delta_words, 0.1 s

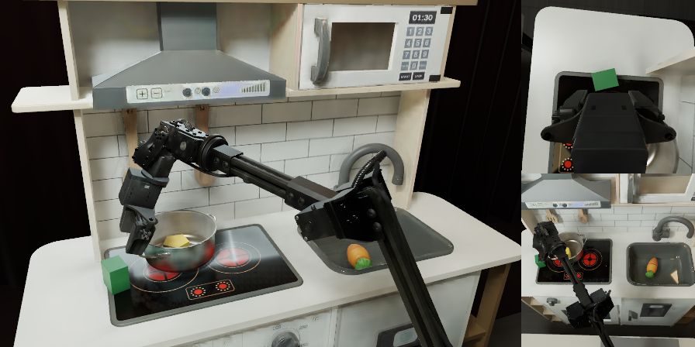R -175 325 538, -40 91 -11, -41 -7 91, 47. Camera 407, 1 39 92, 100 -2 0

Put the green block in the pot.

R left 7 down 4 near 5 tipnear 1 ccw 7 tipright 1 open 1
